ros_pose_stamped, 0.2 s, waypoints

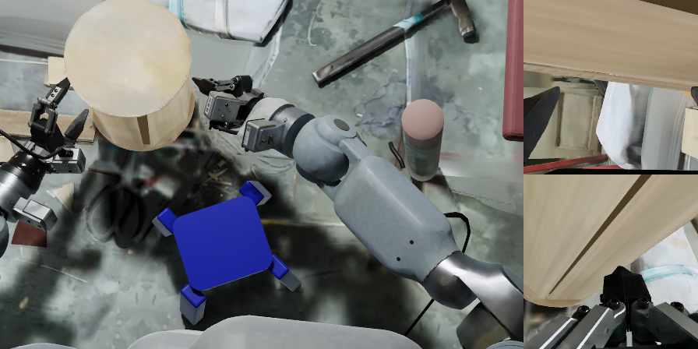R 498 183 160, 45 75 -48, 83 -16 53, 0. L 454 375 165, 90 -36 -25, -29 -7 -95, 101. Camera 106 31 1441, 18 2 -98, 10 -99 0
right_pose: {position: {x: 0.4983, y: 0.1825, z: 0.1598}, orientation: {x: -0.574, y: -0.641, z: -0.500, w: 0.094}}
right_gripper: {position: 0.0000}
left_pose: {position: {x: 0.4540, y: 0.3751, z: 0.1647}, orientation: {x: -0.499, y: 0.612, z: -0.535, w: 0.299}}
left_gripper: {position: 0.1014}

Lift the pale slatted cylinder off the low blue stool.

right_pose: {position: {x: 0.4865, y: 0.1936, z: 0.1470}, orientation: {x: -0.570, y: -0.649, z: -0.495, w: 0.095}}
left_pose: {position: {x: 0.4493, y: 0.3624, z: 0.1390}, orientation: {x: -0.501, y: 0.599, z: -0.557, w: 0.284}}
